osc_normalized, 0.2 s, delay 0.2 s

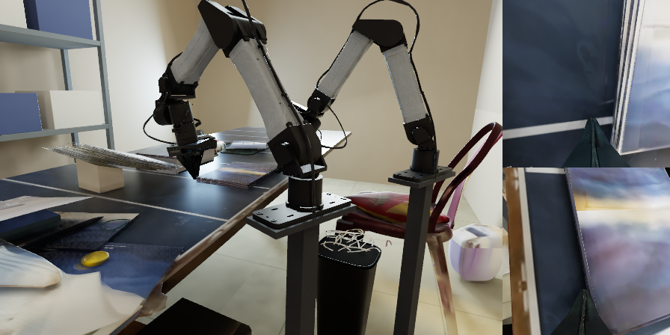R 288 32 14, -2 72 -70, 94 25 23, 0. L 379 261 14, -9 -15 -98, -87 -47 16, 0. Camera -390 647 230, 78 -59 -23, -60 -80 0

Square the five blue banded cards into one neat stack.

[0.038, 0.010, 0.000, -0.004, 0.000, -0.004, 1.00, 0.001, 0.001, 0.000, -0.001, -0.001, 0.000, 1.00]
